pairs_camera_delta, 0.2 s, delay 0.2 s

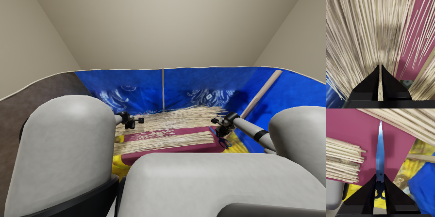R 445 218 732, 0 69 72, 91 -30 29, 18. L -259 166 776, -1 66 75, 18 74 -65, 5. Base. Camera 697, 0 -69 -72

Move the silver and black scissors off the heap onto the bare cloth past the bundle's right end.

R: position x=-3 y=-3 z=-2 rotation rx=+0.3 ry=-0.6 rz=-0.2 grip=+16 | L: position x=+0 y=+0 z=+0 grip=-1 | base forward=+0 left=+0 turn_left=+0.0
